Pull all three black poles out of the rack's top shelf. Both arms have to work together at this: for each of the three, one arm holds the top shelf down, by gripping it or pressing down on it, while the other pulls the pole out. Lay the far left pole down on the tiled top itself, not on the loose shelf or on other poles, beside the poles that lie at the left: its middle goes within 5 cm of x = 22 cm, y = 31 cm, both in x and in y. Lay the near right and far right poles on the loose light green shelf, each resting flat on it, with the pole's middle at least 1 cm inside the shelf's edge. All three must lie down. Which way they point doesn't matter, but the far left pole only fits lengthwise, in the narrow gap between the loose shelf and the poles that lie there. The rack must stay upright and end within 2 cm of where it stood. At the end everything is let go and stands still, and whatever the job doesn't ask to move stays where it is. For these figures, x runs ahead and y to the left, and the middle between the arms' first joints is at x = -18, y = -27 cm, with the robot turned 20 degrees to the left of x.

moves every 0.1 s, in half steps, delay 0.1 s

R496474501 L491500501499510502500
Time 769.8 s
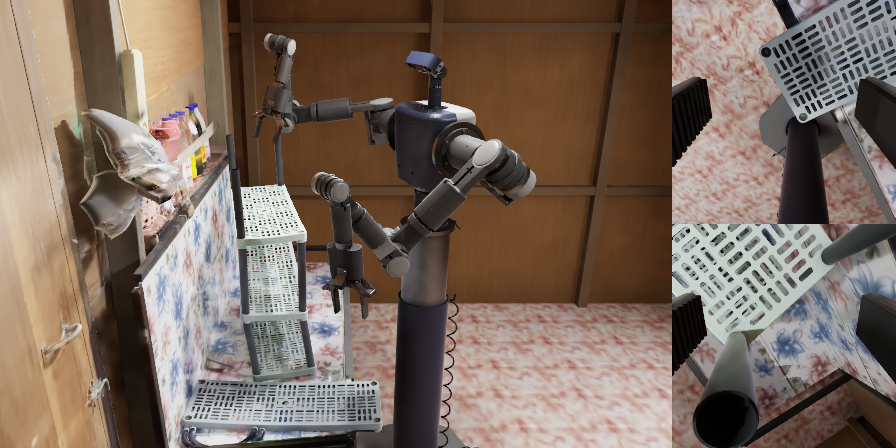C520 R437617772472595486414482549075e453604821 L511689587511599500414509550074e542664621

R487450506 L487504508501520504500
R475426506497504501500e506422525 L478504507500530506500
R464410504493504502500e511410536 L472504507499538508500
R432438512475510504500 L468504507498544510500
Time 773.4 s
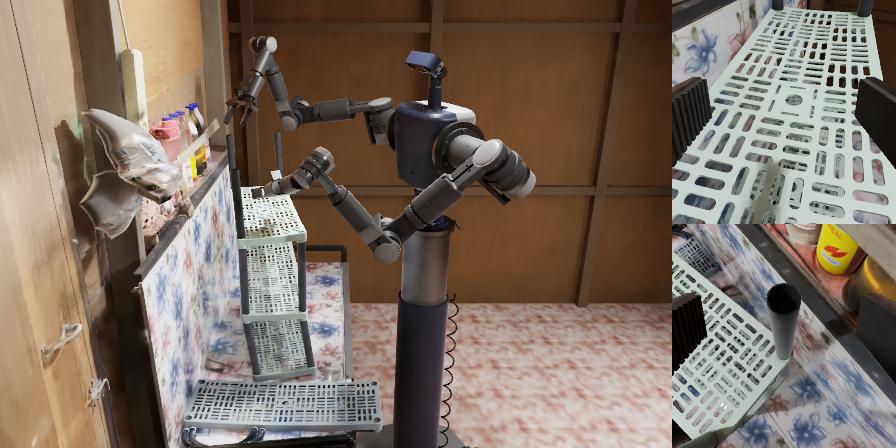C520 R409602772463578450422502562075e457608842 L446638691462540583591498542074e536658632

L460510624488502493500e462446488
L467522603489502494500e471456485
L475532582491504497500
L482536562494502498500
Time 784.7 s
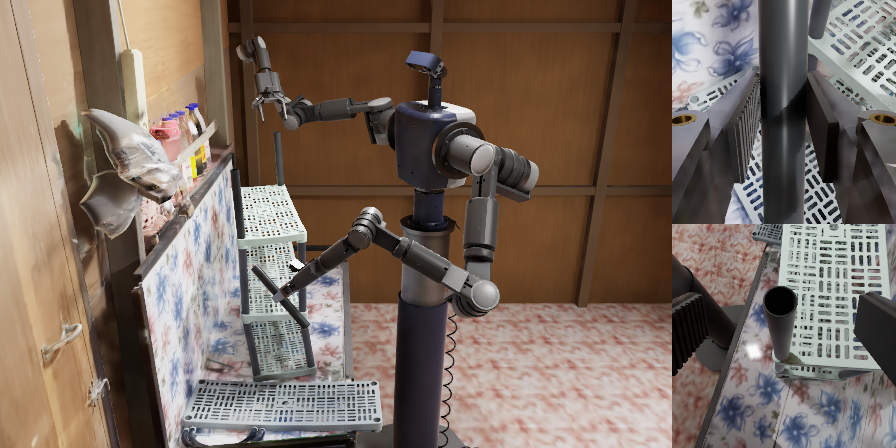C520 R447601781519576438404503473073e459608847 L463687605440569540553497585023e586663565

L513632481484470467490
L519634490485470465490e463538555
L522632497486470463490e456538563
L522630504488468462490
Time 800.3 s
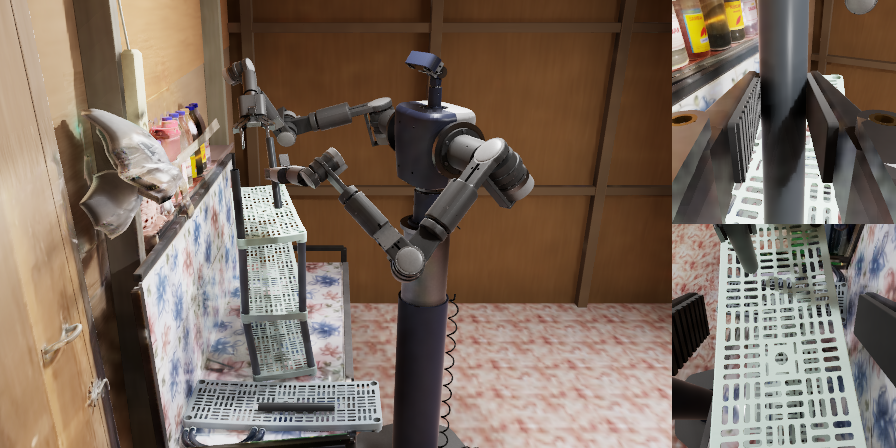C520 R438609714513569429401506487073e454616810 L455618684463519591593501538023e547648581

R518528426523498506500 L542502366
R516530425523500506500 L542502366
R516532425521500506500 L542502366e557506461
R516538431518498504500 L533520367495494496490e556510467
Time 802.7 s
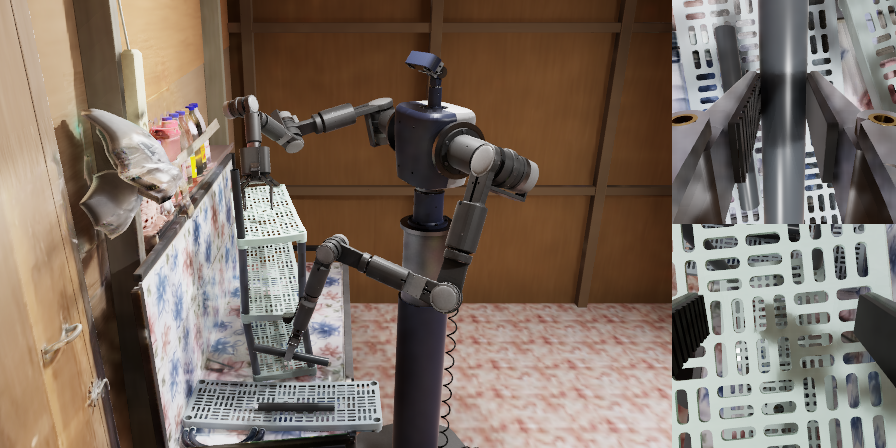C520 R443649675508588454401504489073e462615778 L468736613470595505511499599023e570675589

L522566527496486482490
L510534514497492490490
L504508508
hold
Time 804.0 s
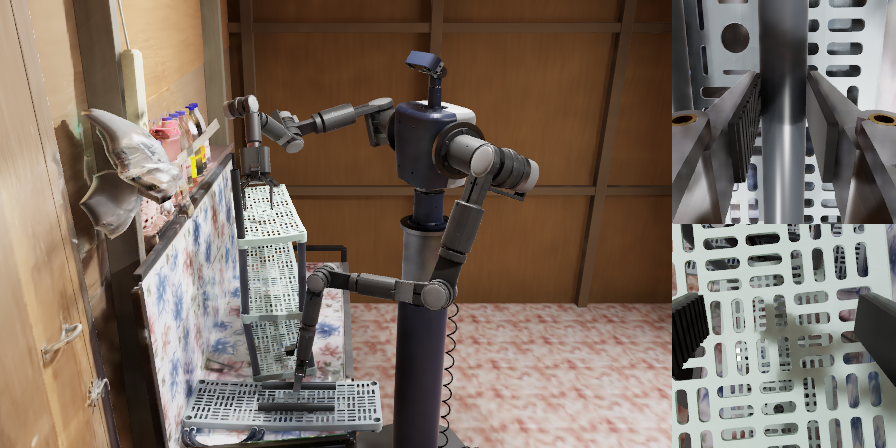C520 R443649675508588454401504489073e462615778 L472764617482598499502502600023e567679600

L502518501
L502508501
hold
hold
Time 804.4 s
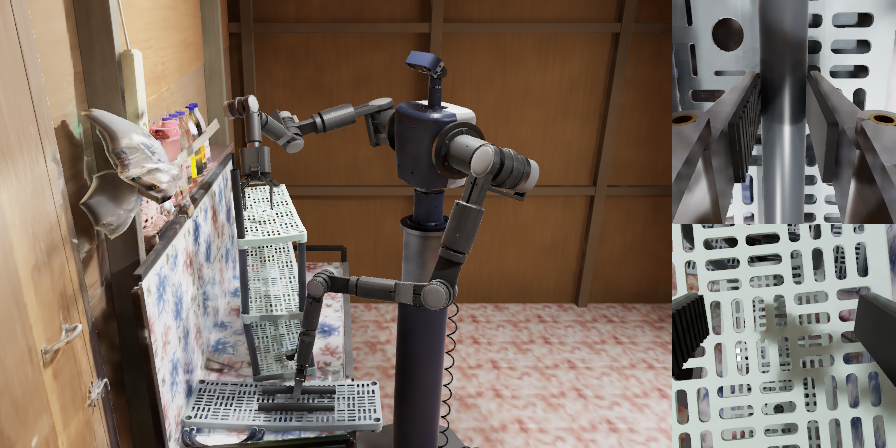C520 R443649675508588454401504489073e462615778 L472767617482598499502502600023e567680601

hold
L500500500500500500540
L500500500500500500540
L500500500500500500540
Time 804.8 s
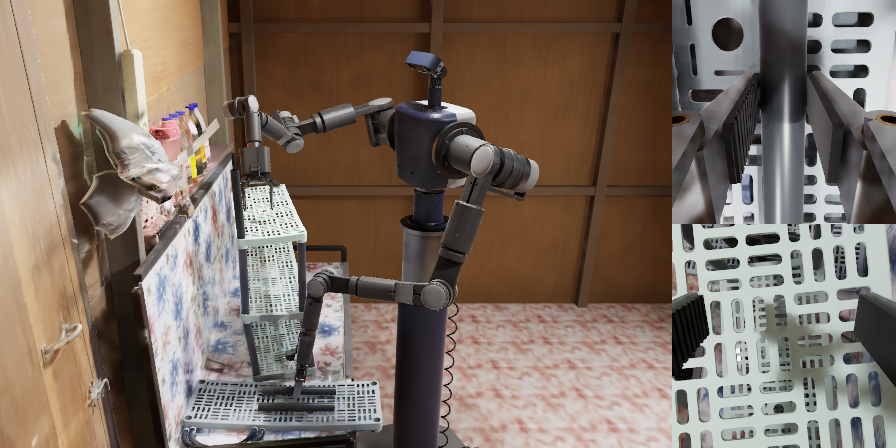C520 R443649675508588454401504489073e462615778 L472767617482598499502502600035e567680601

L500500500500500500529
L500500500500500500515
L500500500500500500508
hold
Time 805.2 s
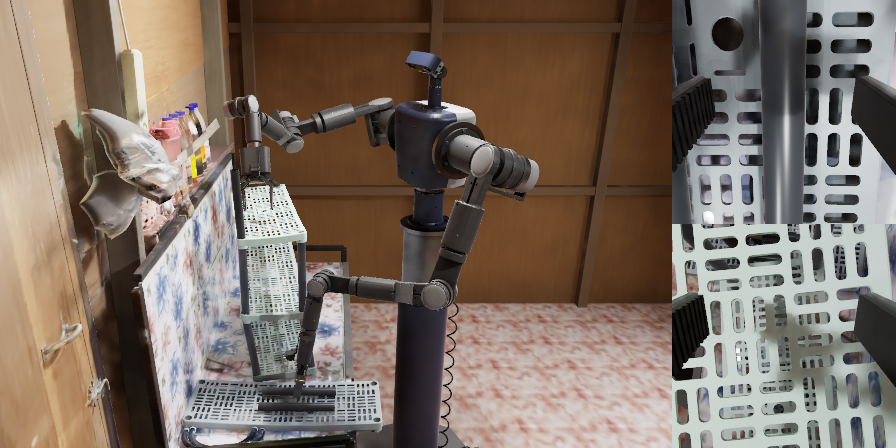C520 R443649675508588454401504489073e462615778 L472767617482598499502502600071e567680601

hold
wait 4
L500474500
L500446500
L490420498502502505500
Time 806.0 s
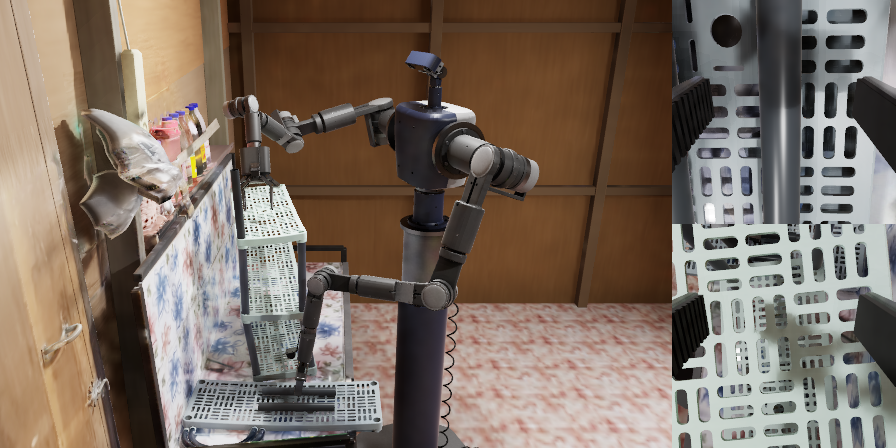C520 R443649675508588454401504489073e462615778 L473764617483598499502502600072e567680600

L485404495502506507500
L467392484504514518500
L449388475509522529500
L445390465510526531500
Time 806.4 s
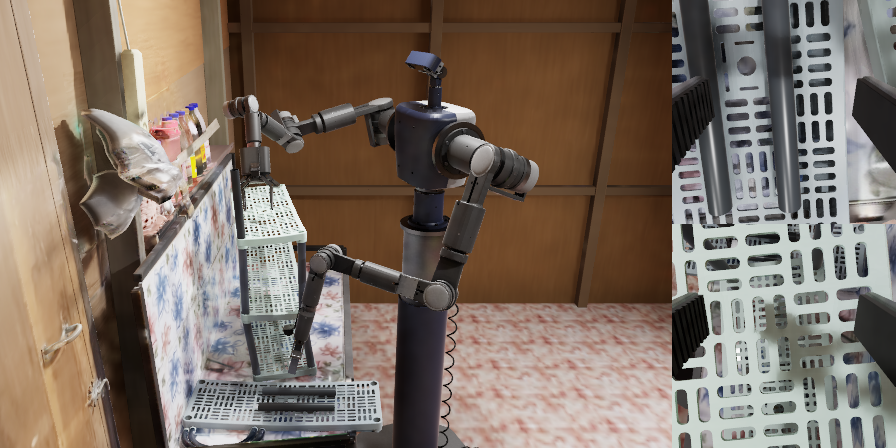C520 R443649675508588454401504489073e462615778 L468743617474596504511499599072e568677594

L440388461509528535500e521482452
L440386461511526536500e520482456
L442386466512526536500
L446382472514526537500
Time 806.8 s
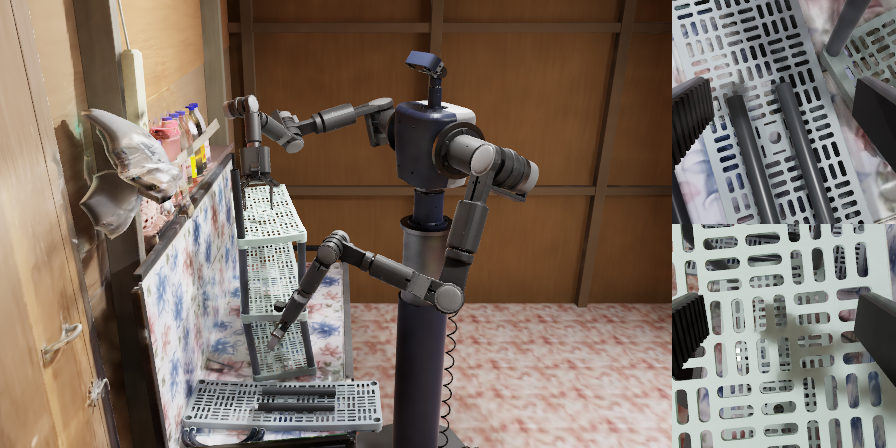C520 R443649675508588454401504489073e462615778 L456719611452585521534496594072e572673583

L451380478517526536500
L457378484521524537500
L462374495524522539500e500488487
L471374509527520537500e492496504
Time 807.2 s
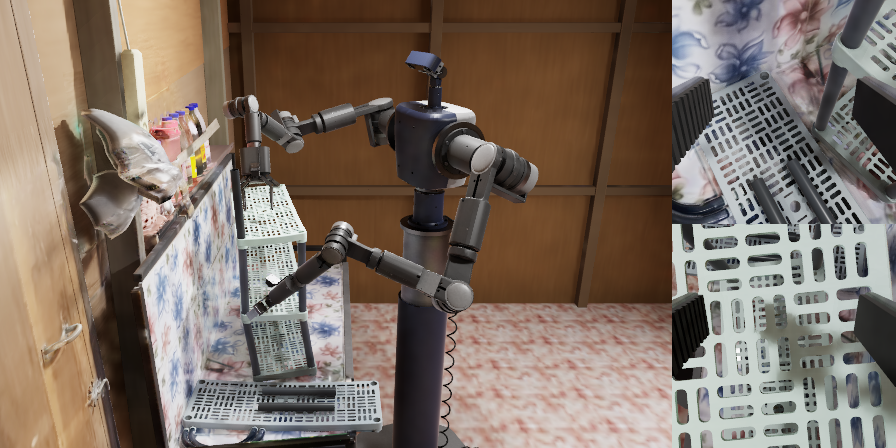C520 R443649675508588454401504489073e462615778 L446693609437564544555497584072e574667575

L475374516530520536500
L484376528532520535500
L490376535535518534500
L493378542537518533500e467514545
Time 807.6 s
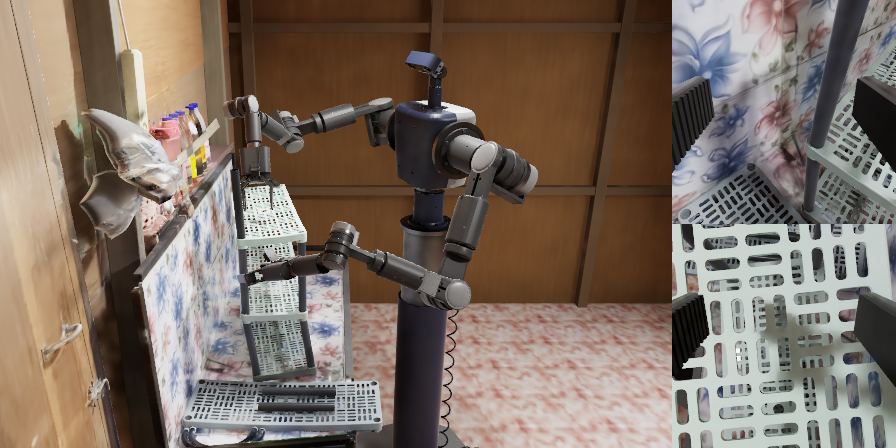C520 R443649675508588454401504489073e462615778 L442666615433534566569496572072e572667577

L494378547537516533500e456514557
R502512501 L493386542536514530500
R504526501 L498398542531516526500
R504532501 L497416531524512521500
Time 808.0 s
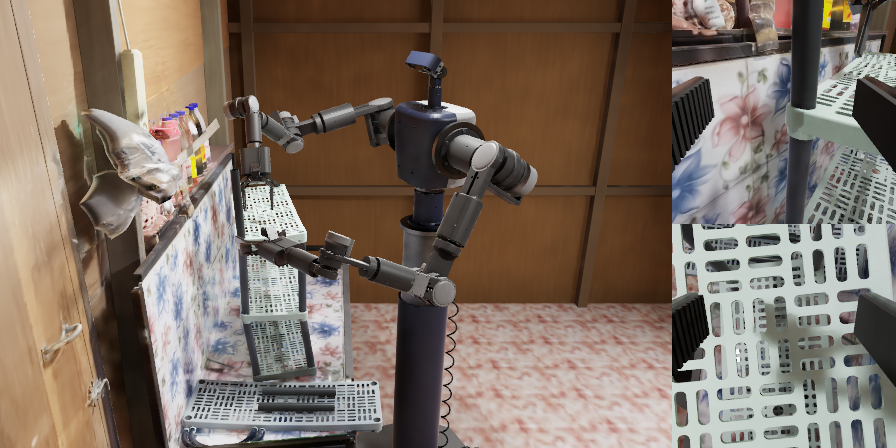C520 R443650675508588454401503489073e462616778 L441642624438500578578496562072e565668586

R504530501 L498432525521510518500
R501518503 L497466514512506509500e478498526
R500506500 L499490504e490500516
L499496502
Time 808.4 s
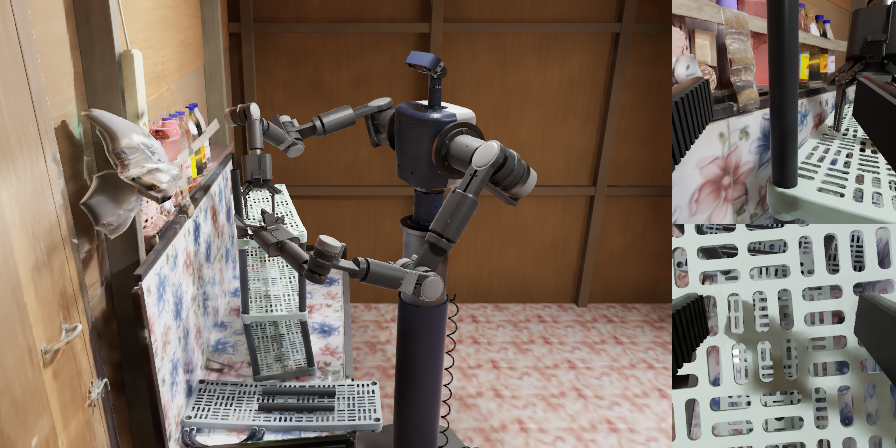C520 R444655675508588454401503489073e463619779 L441631628444484581582497557072e559667591

hold
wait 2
L491498514
L481498529
L474498542
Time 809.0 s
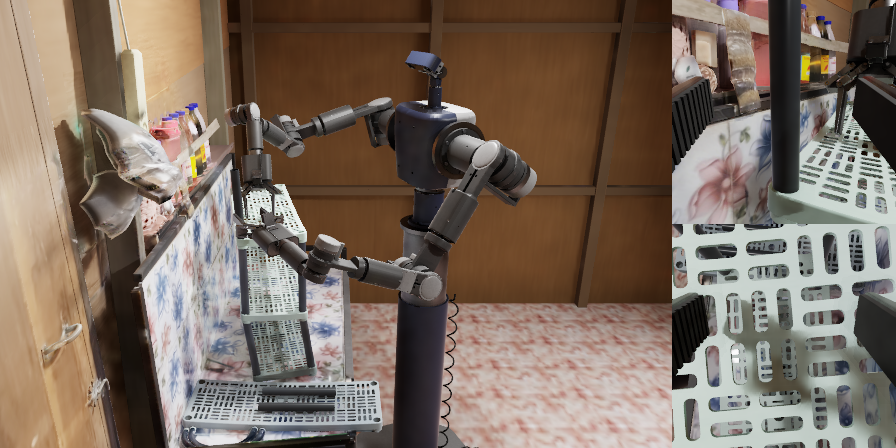C520 R444655675508588454401503489073e463619779 L440631629444484581582497557072e557667592

L470498547
L474498544498500499500
L478498539
L487498523
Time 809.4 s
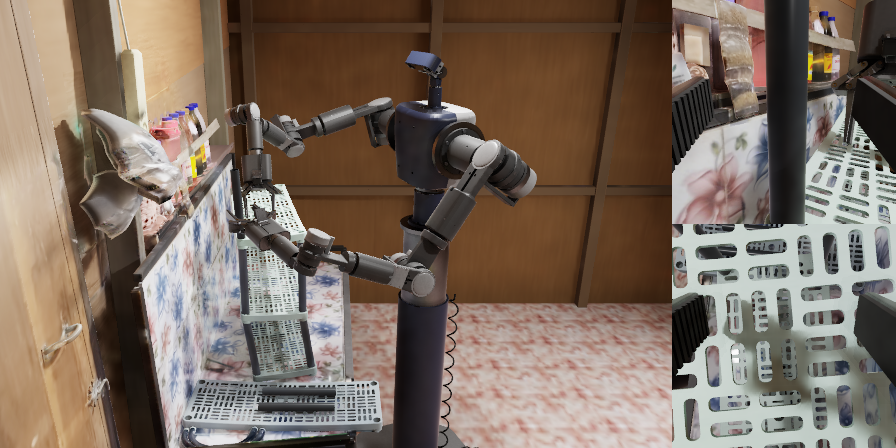C520 R444655675508588454401503489073e463619779 L434631638443485581582497557072e554667596

L497498508
hold
hold
R500506500 L500500500500500500460
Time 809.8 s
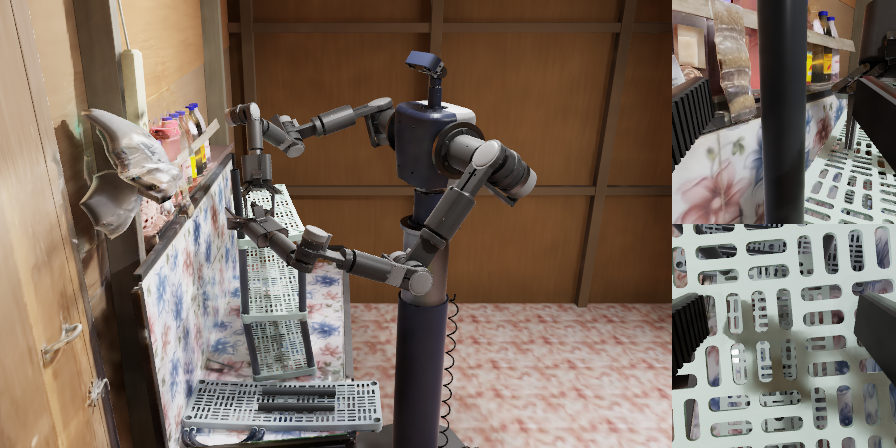C520 R444655675508588454401503489073e463620779 L433631640443485581582497557072e553667598

R500512500 L500500500500500500460
R499514502 L500500500500500500460
R501512503 L500500500500500500460
R500510500 L500500500500500500475
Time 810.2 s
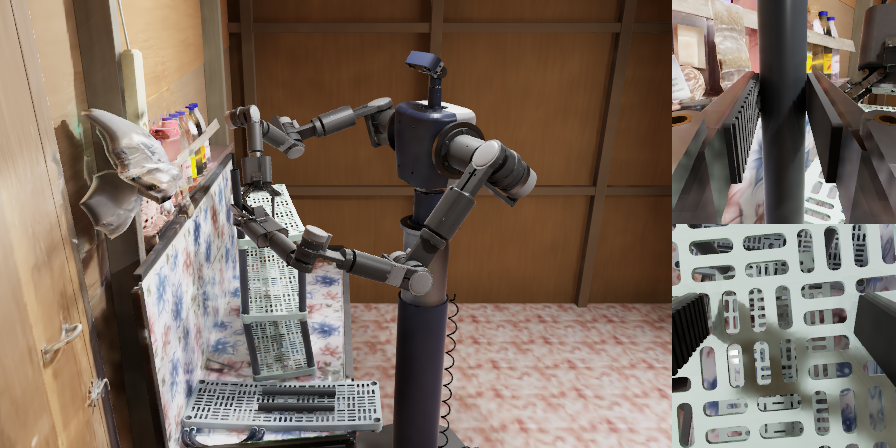C520 R444657675508588454401504489073e463621779 L433631640443485581582497557024e553667598

R500508500 L500500500500500500477
R500506500 L500500500500500500477
R500506500 L500500500500500500477
R501506503
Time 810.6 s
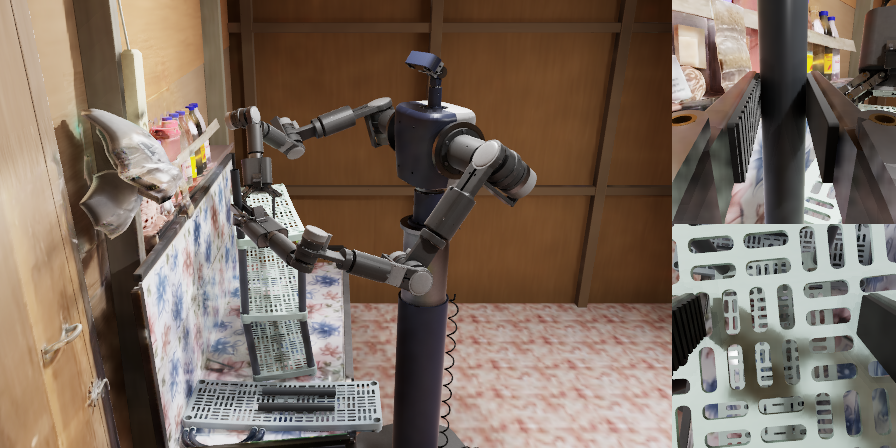C520 R444658675508588453401503489075e463621779 L433631640443485581582497557023e553667598

R501504503
hold
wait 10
L500490500
L500478500
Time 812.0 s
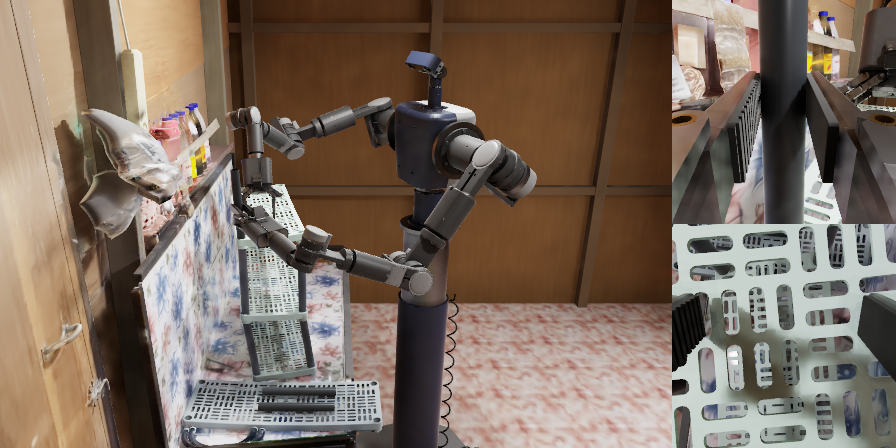C520 R444658675508588453401503489076e463622780 L433631640443485581582497557023e553666598

L500474500
L498472499
L498464499
L498456499
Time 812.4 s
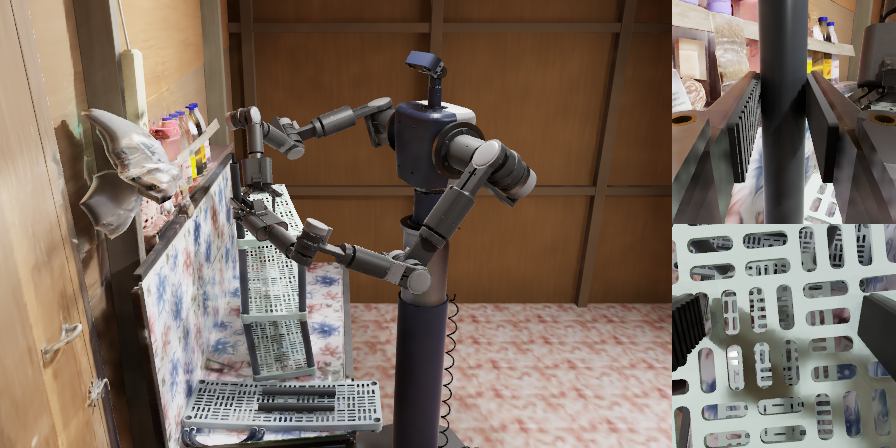C520 R444658675508588453401503489076e463622780 L432625640443485581582497557023e552665596

L506448479496498499490
L511444457494498498490
R501482504 L523470417487494495490e506472453
R498458510 L533496384482490491490e520472439
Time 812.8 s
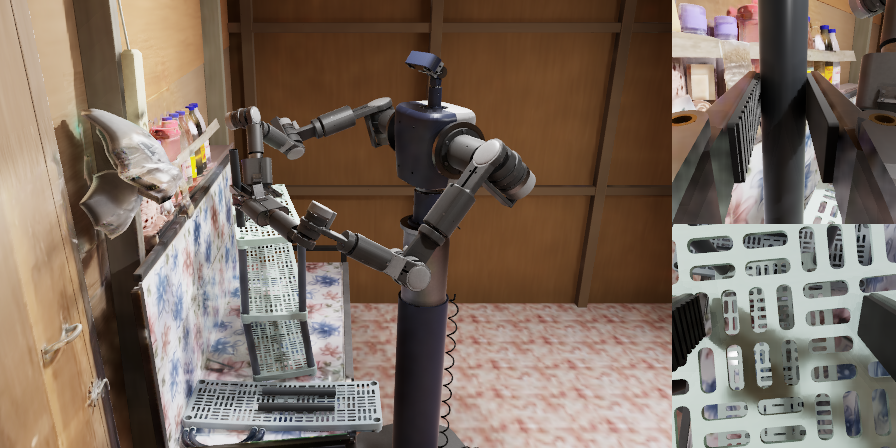C520 R444658675508588453401503489076e463621780 L434616634442489581582498558023e551660591

R498434516 L541530381478486486490
R498418523 L544562390471484479490
R495416530 L542594417469484474490
R495418537 L541616438470482470490
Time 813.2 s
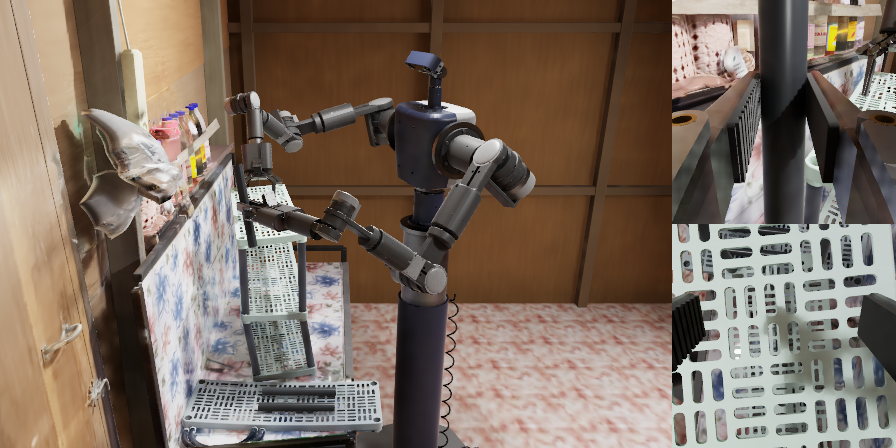C520 R444645679509589454401504489076e461614780 L443623611434510575575499566023e559657578

R496434535 L541628451471482468490e547528487
R496446528 L542630455471482468490e539528497
R496470516 L539626463473482469490
R497490503 L539626467475482470490
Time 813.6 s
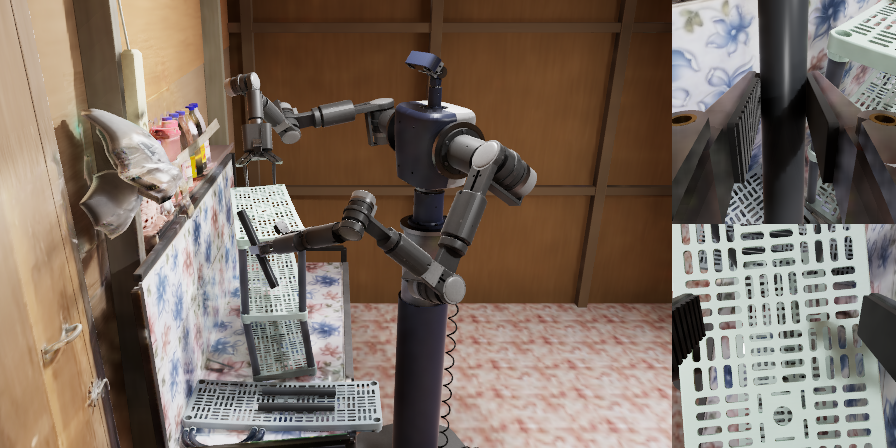C520 R444633686508588454401503489076e459608783 L451650601431541560565498576023e570662574

L541630468477482468490
L541632470478480467490e524530517
L539630474480478467490e516534527
L538628482486478469490
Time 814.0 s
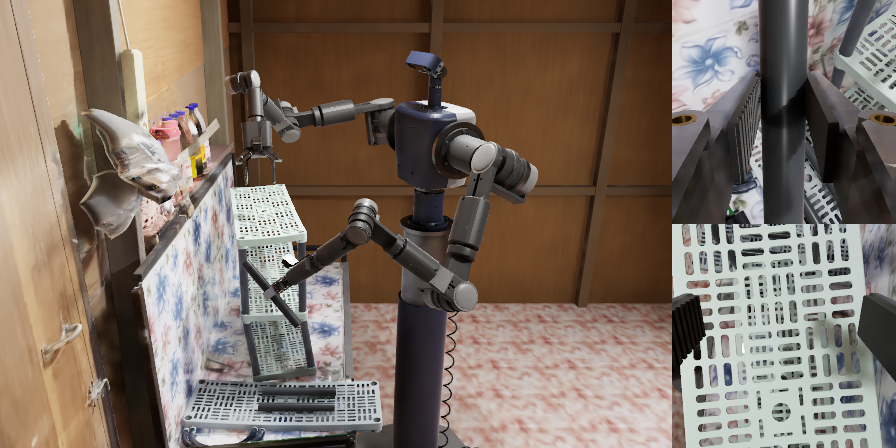C520 R444632686508588454401503489076e459607783 L459677593437567539551498586023e577667574

L540632483486478467490
L541632485486476467490
L538630488490476469490e503534544
L540632489493476468490e496534552
